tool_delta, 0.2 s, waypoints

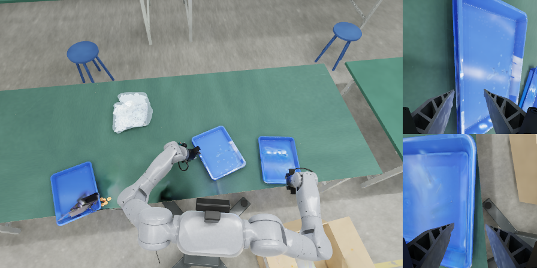R 540 1330 404, 0 97 23, -1 23 -97, 40. L 10 1304 556, 52 81 27, 73 -58 36, 38. Camera 1406, 2 88 48, 100 -2 0

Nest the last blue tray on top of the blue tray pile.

R500500500500500500499 L499496494501500500501
